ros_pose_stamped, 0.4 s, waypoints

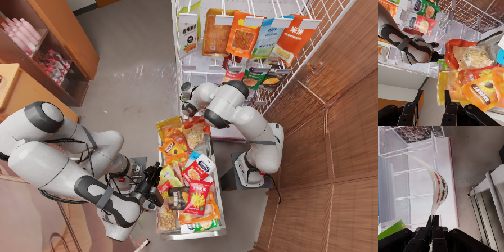R 465 -118 76, 10 -31 -95, -96 21 -17, 3. L -45 151 362, 84 -41 -35, -45 -17 -88, 35. Camera -244 9 1275, 42 -3 -91, -5 -100 1
right_pose: {position: {x: 0.4652, y: -0.1180, z: 0.0764}, orientation: {x: 0.610, y: -0.775, z: 0.155, w: 0.055}}
right_gripper: {position: 0.0033}
left_pose: {position: {x: -0.0449, y: 0.1509, z: 0.3616}, orientation: {x: -0.551, y: 0.609, z: -0.529, w: 0.211}}
left_gripper: {position: 0.0347}

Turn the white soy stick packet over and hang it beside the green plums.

right_pose: {position: {x: 0.5141, y: -0.1151, z: 0.0753}, orientation: {x: 0.619, y: -0.759, z: 0.202, w: 0.012}}
right_gripper: {position: 0.0002}
left_pose: {position: {x: -0.0447, y: 0.1512, z: 0.3601}, orientation: {x: -0.551, y: 0.609, z: -0.529, w: 0.212}}
left_gripper: {position: 0.0344}
